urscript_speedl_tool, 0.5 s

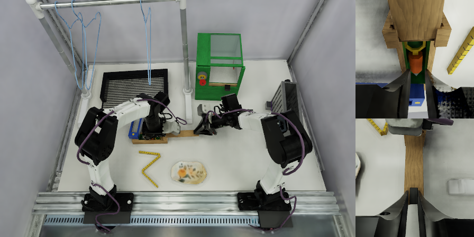R 45 909 462, -93 37 -4, -3 2 100, 12. L -170 943 457, 1 100 -5, 0 -5 -100, 22. Camera 980, -4 87 50, 100 4 0

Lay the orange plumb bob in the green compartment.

speedl(in_tool([0.000, 0.001, -0.001, 0.00, 0.00, 0.00]), a=5) # right
rq_move(255) # right
speedl(in_tool([-0.012, 0.009, -0.054, -0.01, 0.00, -0.05]), a=5) # left
rq_move(174) # left
